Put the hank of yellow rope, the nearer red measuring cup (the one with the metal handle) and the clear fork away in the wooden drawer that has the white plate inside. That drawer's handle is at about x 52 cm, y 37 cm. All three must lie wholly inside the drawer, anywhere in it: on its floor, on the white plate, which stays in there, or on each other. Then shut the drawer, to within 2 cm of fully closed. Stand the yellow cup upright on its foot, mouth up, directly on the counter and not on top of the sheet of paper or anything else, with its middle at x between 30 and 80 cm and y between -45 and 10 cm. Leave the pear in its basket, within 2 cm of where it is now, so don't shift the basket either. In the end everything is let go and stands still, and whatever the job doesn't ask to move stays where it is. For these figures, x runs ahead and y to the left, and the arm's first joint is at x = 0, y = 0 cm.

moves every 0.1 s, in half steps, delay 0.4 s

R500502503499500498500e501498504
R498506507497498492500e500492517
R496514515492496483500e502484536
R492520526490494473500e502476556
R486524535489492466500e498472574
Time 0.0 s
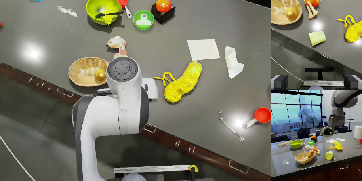C571 R494674297501600500600499507079e501608179

R481528544490488460500e495472586
R471534552490486457500e489474598
R463538560494482452500e481478612
R449542568500478450500e472486619
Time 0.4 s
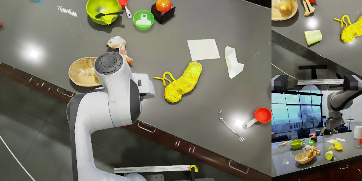C571 R493678301515599495598485511078e501605186

R431548572504472449500e461496622
R415556574508468451500e451508624
R398564574514464455500e439520626
R379572568519460458500e432532619
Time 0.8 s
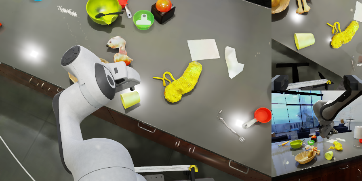C571 R487685311547588494586456525078e498601207

R363580558521456464500e423544610
R351590544524454472500e417556600
R344596529524454479500e414564585
R341600512523454488500e414572572
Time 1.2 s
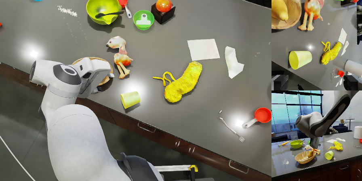C571 R467698326572567516558428539078e487603231

R341602494522454493500e417576560
R350600480519456498500e423576548
R367596470517460502500e431574534
R381588462514466505500e439570526
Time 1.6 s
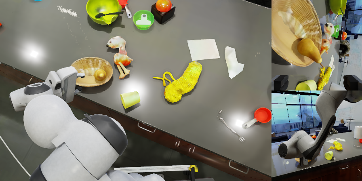C571 R435718333571548551529414541078e470614250

R400576460512472506500e449562516
R420560463508476507500e460552510
R445542474504482505500e475536506
R472524486502492503500e486520505
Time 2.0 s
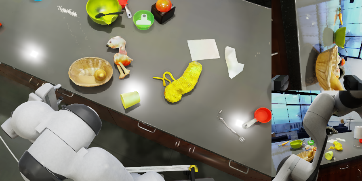C571 R404739327551540577516409537078e455629259

R489508498e495510504
R497502502
hold
hold
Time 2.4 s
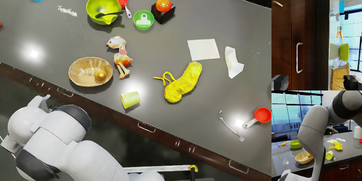C571 R390751319536538585514407535078e447639261

hold
R505528514500498500460
R511554524500500500460
R513564530500500500463
R510558533500500500485
R507552530501498502506
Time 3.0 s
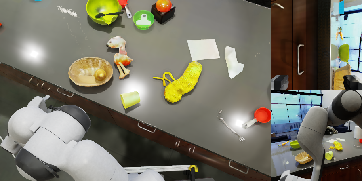C571 R389752320536538585514407535071e446641262

R510554530
R514552539
R517542550
R514530545
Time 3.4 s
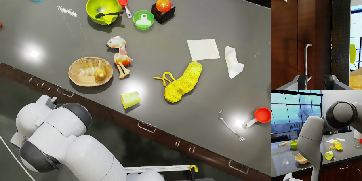C571 R392764325536537585514407535025e444649266

R511522534
R506512528
R508508524
R507510520
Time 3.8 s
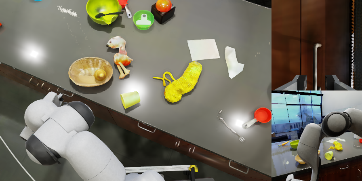C571 R396773334536537586514407534026e444657270

R502506509500500500484
R497500502500500500484
R497500500500500500494
R500496497
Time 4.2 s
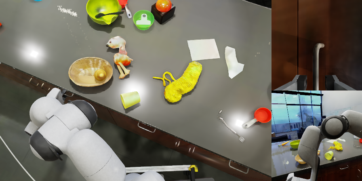C571 R398776339536537586514407534026e445660272

R500496497
R500496497
R498496494
R496496491
